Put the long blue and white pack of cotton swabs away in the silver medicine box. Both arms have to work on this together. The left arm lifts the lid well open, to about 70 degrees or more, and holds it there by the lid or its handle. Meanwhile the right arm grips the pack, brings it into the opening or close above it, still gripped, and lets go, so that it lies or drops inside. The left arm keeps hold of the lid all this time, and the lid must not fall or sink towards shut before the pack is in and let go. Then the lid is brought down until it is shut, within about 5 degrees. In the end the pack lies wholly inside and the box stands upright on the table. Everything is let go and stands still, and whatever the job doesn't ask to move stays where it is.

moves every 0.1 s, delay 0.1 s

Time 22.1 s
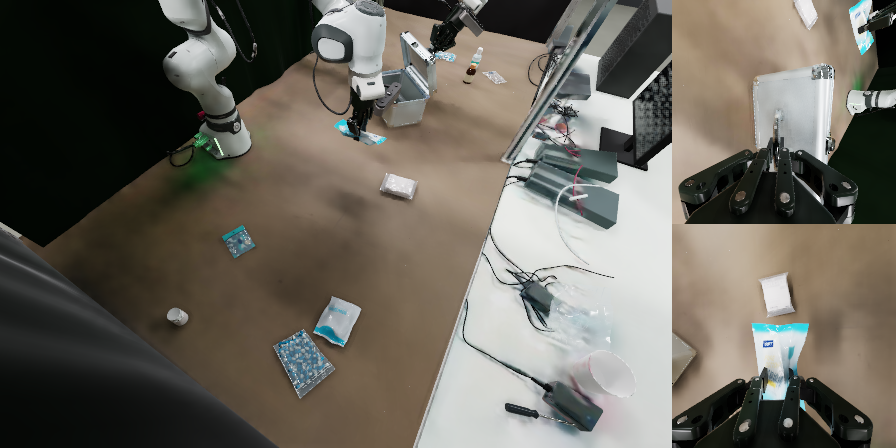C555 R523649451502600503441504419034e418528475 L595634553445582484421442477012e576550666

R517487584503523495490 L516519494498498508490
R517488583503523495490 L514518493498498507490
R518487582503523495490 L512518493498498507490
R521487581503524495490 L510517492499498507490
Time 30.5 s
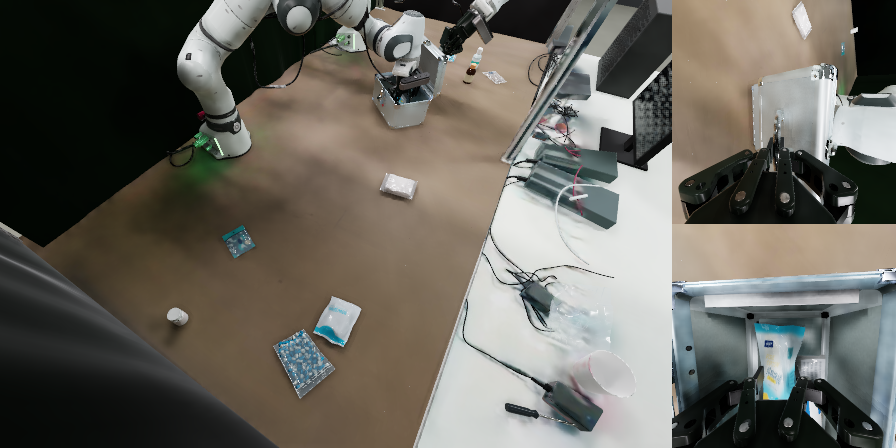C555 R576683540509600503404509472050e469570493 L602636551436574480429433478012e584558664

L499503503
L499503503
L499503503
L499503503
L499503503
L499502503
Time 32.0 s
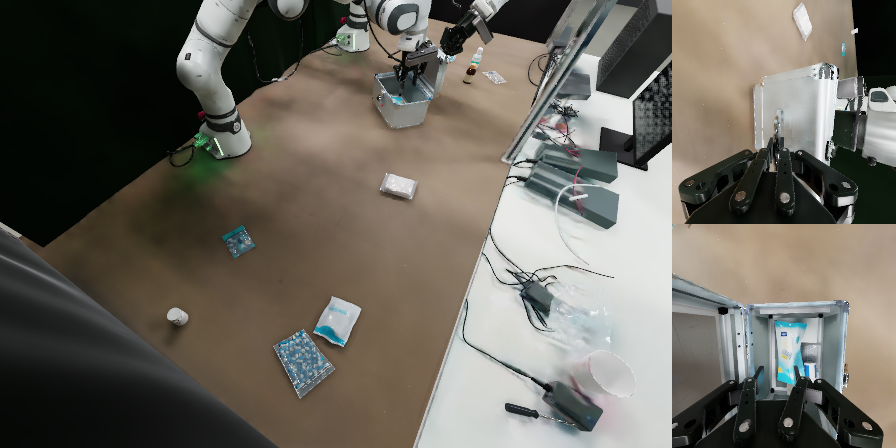C555 R577654542514599506405515472050e460557491 L602636551436574480429433477012e584558664

R430439476499500497500 L494487502501502498490
R414458470 L491486501501502497490
R406471467 L490485501502501496490
R403478465498501498500 L489485501502501494490
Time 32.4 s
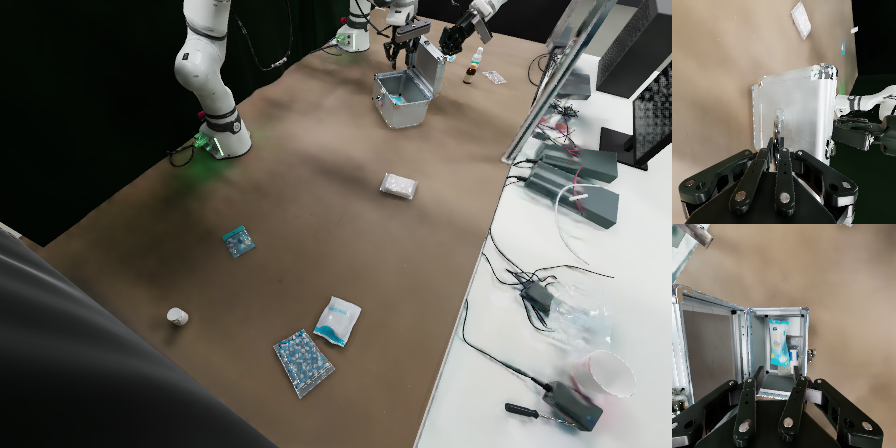C555 R559637538514599508406516471050e443540488 L600636550437575481428434478012e583557664

R403481464497502497500 L489485502503500493490
R407481464497502496500 L487485501503500491490
R413481465498502496500 L486486501504500490490
R424482467498502495500 L484487501504500490490
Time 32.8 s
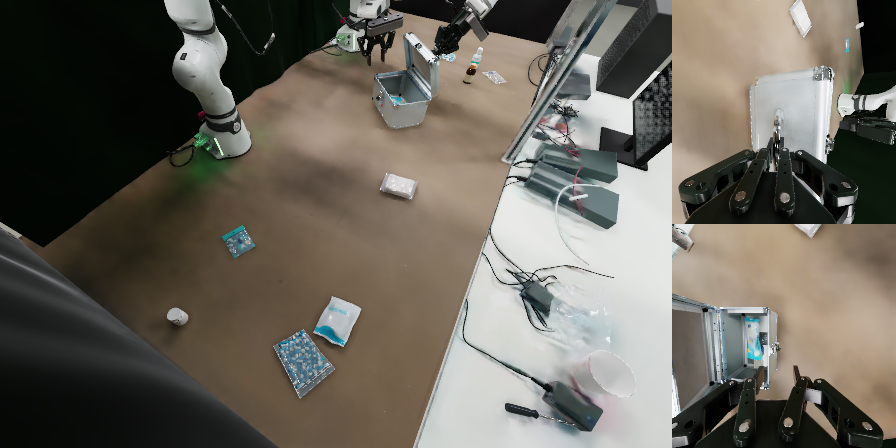C555 R533632532512599507406514470050e419529488 L595634549441579482424439478012e579554664

R436484470498503495500 L482488500504499490490
R451487474498503495500 L480490500504499489490
R462490478499503496500 L479491500504499489490
R476493483500502496500 L478494499505499488490
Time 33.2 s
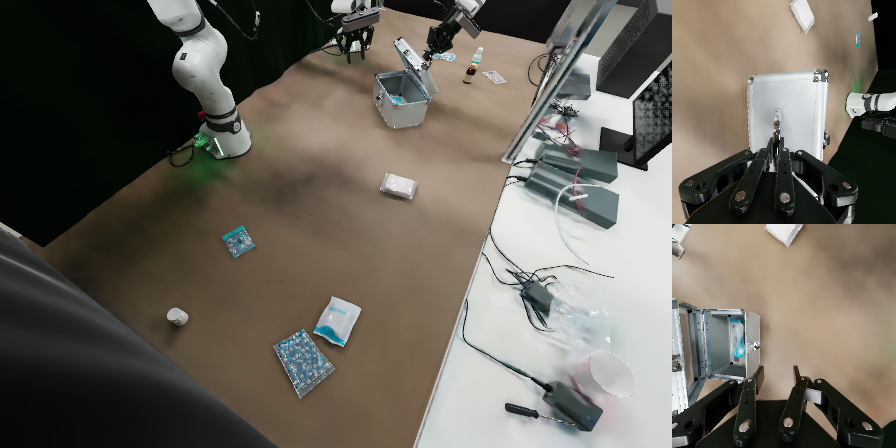C555 R517628527514599505406515470050e401526489 L588635546449584485419446477012e573550663

R486495487500502497500 L477495499505499488490
R493496490500502497500 L478497498505499488490
R497497491500502497500 L479498498504498488490
R498497492501502497500 L481498499504498488490
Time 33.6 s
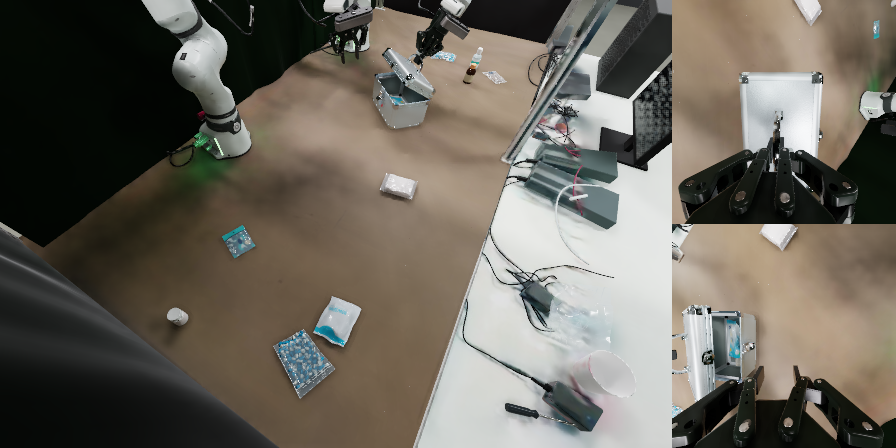C555 R515627525514599505406515470050e395526489 L579638544458590488413457475012e568548662

R498496492501502497500 L482497499504498489490
R498496493501502497500 L484496499504498489490
R498496496 L486496499503498490490
R498497500 L489496500503498490490
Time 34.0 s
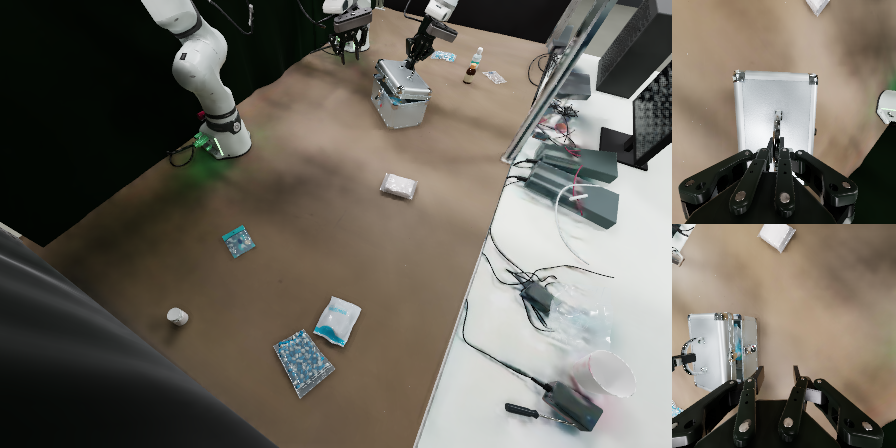C555 R514627523516599505405517472050e394526489 L573643543468594491409467474012e563547661

R498499502 L492496500503498491490
R499500502 L495495501503498492490
L497495501502498492490
R502501501 L498494501502498493490
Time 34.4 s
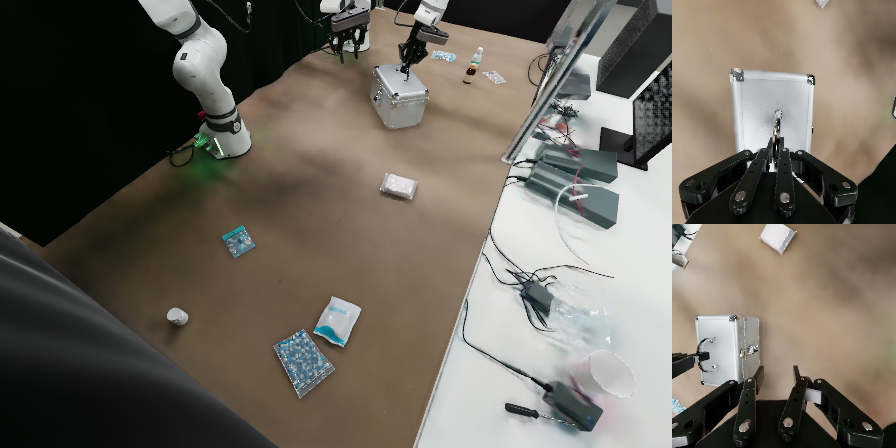C555 R513626523517598505406518472050e392526489 L569645542475597493407474473012e561546659

R502501501 L498496501502499494490
R502501501 L499497501502499495490
R502501501 L499498502502498496490
R502501501 L504498503502498497490
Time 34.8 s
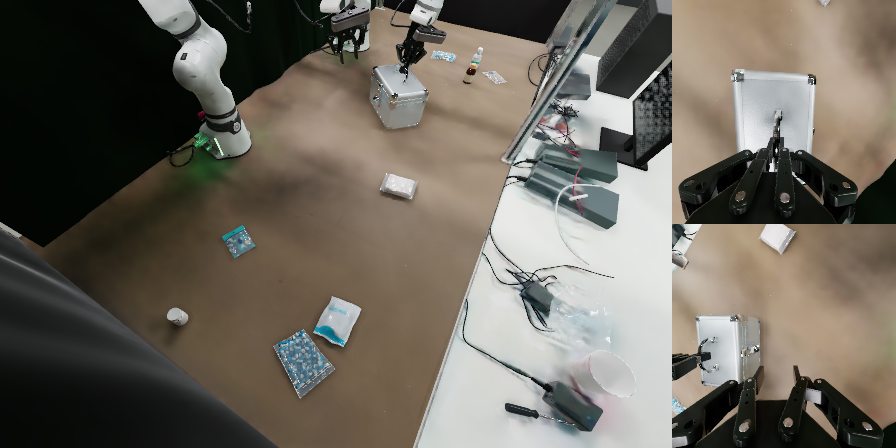C555 R513626523517598505406518472050e392526489 L569645541479598494406479473012e559546659

R502501501 L508498504502498498490
R502501501 L508498504
R502501501 L508498504
R502501501 L508498504
R502501501 L508498504
R502501501 L508498504
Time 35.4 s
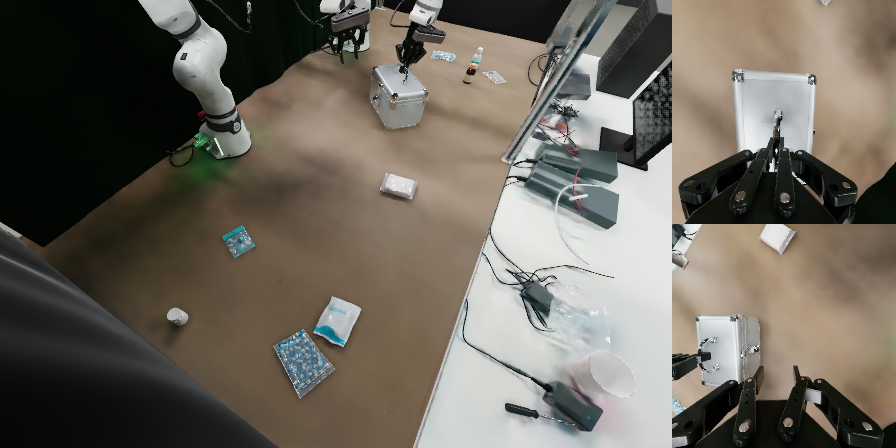C555 R513626523517598505406518472050e392526489 L569645542480598494406479473012e559546659

R502501501 L507498504
R502501501 L506498504
R502500501 L505498504
R502499501 L504498503
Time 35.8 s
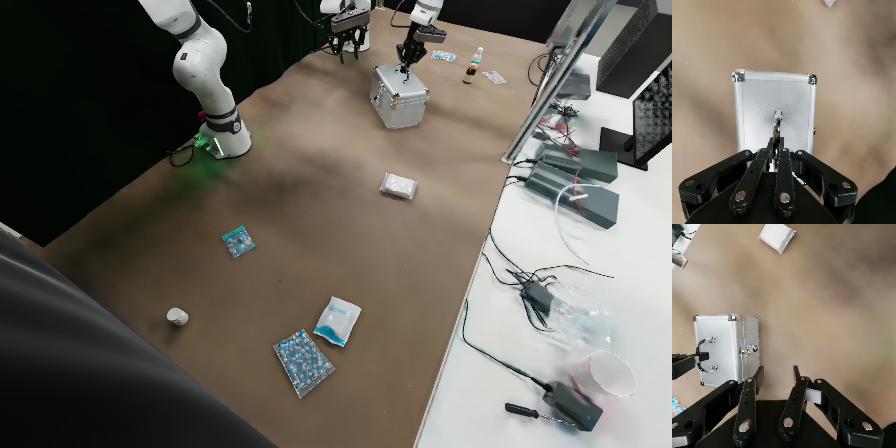C555 R514627523517598505406518472050e392526489 L570645542481598494406480471012e559546659

R502499501 L503498503
L502498503
L501498502
L500498501
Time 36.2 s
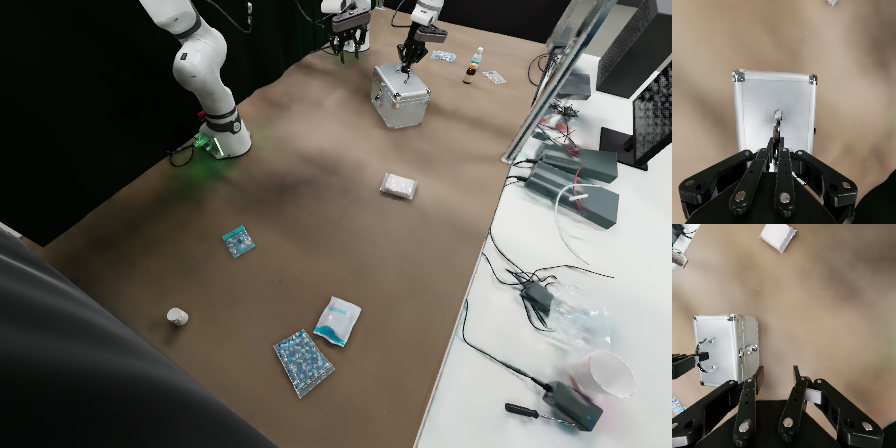C555 R514627524517598506406518472050e393526489 L571645543482598495406481471012e559545659

L499498500
L498498499
L498498499
L498499499
L498499499
L498499499
L498499499
L498498499499500501540
L499497499499500501540
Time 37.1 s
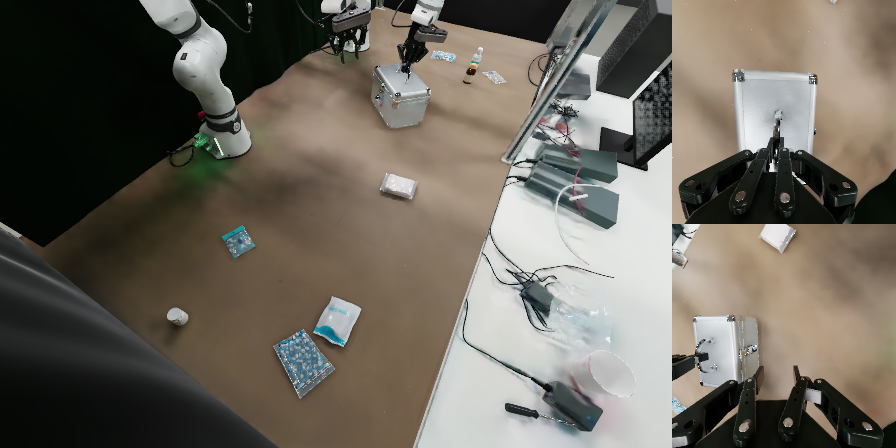C555 R514627524517598506406518472050e393526489 L571645543482598495406481471012e559545659

L499497499499500501540
L499496497499500501540
L499489497499500501540
L500483497498500501540
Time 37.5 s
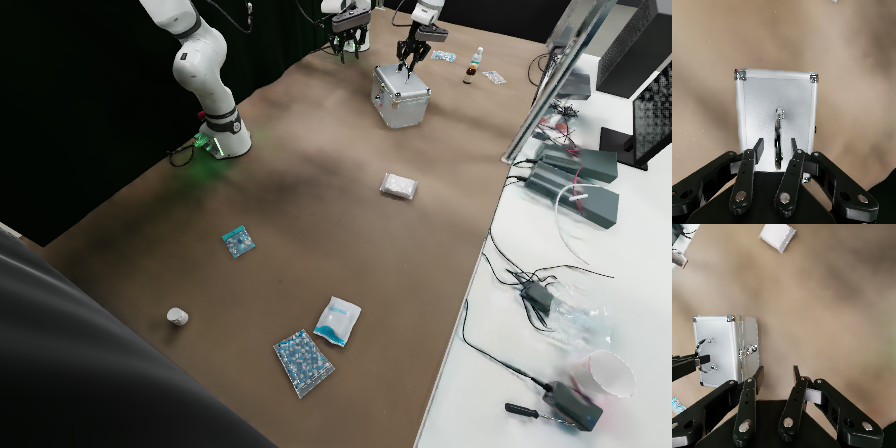C555 R514627524517598506406518472050e393526489 L571644544482598496406481471059e559545660

L502472497498500501529
L504463499498500501516
L504455502
L503450504
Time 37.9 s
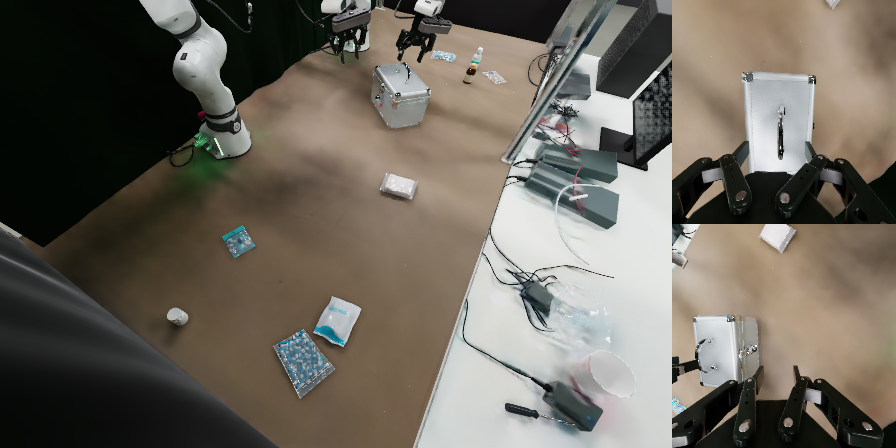C555 R514627524517598506406518472050e393526489 L574635545483598497406483470088e558543662

L501453505497501502500
L498457505497501503500
L496468503497501503500
L494476500497501504500
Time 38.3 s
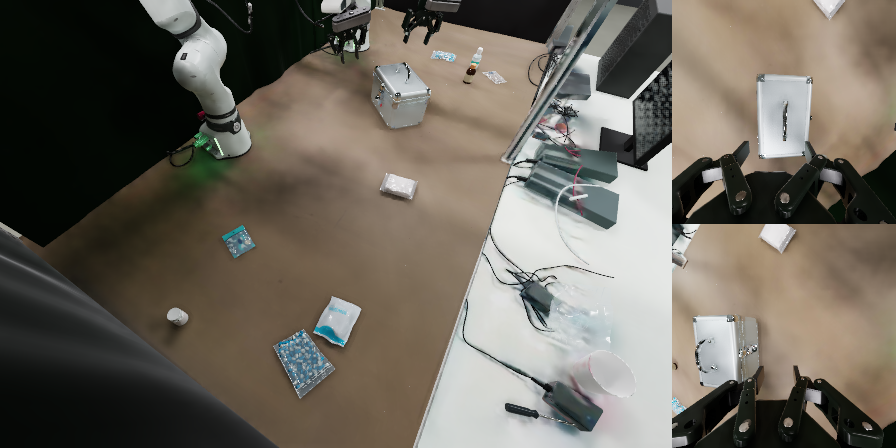C555 R514627524517598506406518472050e393526489 L576621549485599497406485470088e556540666

L493487497497502505500
L492495494497502505500
L492499492497502505500
L492501492497502505500
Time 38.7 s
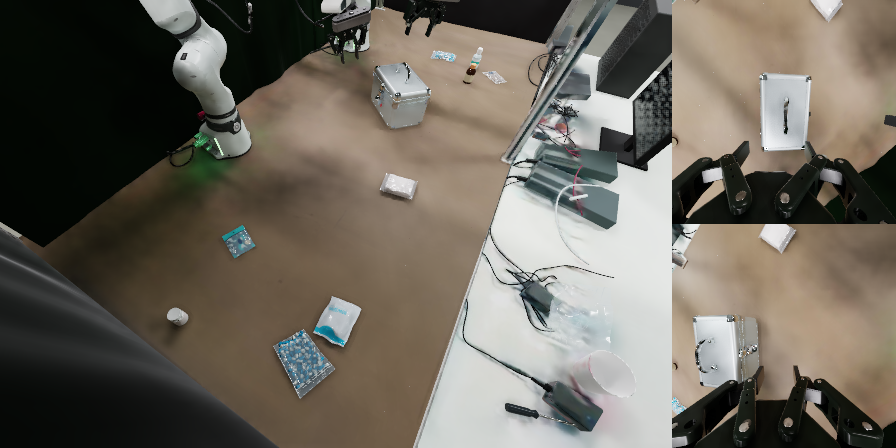C555 R514627524517598506406518472050e393526489 L577618550486599497406485470088e555539667

L492500491496502505500
L492500491496502505500
L494501492497501504500
L497502493497500502500
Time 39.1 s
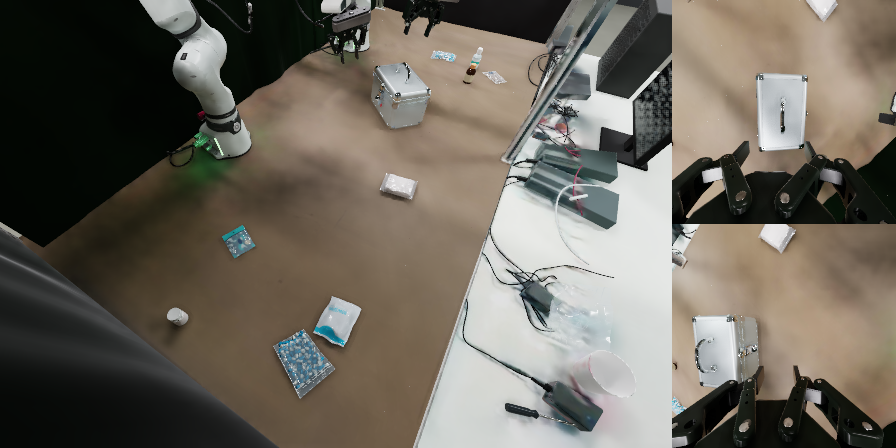C555 R514627524517598506406518472050e393526489 L575617549482598496406482471088e555539667

L499502493
L500503495
L500504497
L500504499
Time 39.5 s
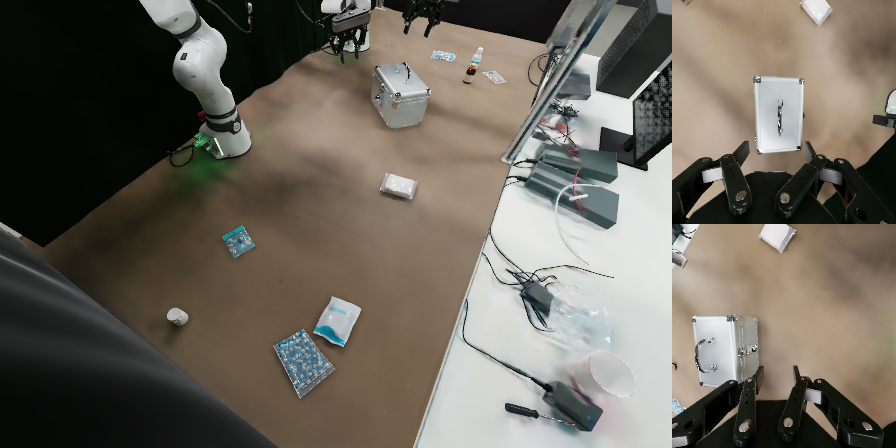C555 R514627524517598506406517472050e393526489 L575617548481598494406481471088e555539667

L500503500
hold
hold
hold
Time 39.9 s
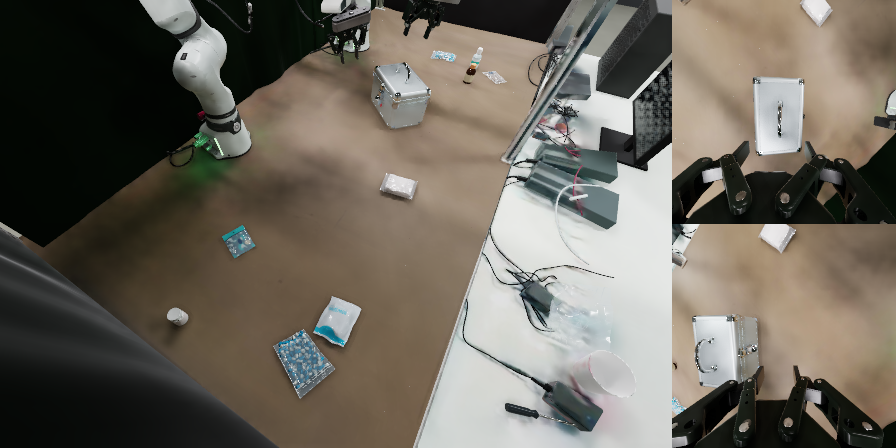C555 R514627524517598505406517472050e393526489 L575618547481598494406480471088e556539667

hold
hold
hold
hold
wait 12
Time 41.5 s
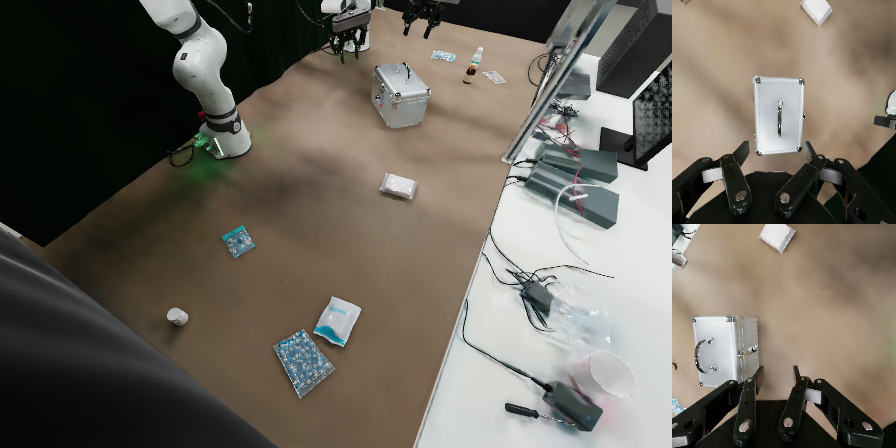C555 R514627524517598505406517472050e393526489 L575618548481598494406480471088e556539667

done
